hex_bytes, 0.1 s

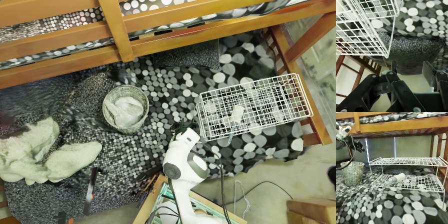R 97 1044 223, 25 69 68, -97 24 11, 45. Camera 1506, 0 97 25, 100 0 0

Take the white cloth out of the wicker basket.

7B095D84B7458687937E0
